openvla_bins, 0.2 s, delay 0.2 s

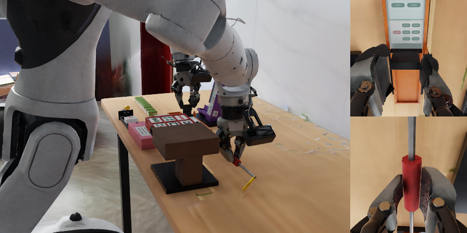R 150 109 943, 4 96 27, -94 13 -32, 18. L 41 -38 1216, 9 99 8, -94 11 -32, 31. Camera 442, 0 -95 -31

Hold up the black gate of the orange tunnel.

127 127 131 128 128 128 10 128 125 127 128 128 128 0
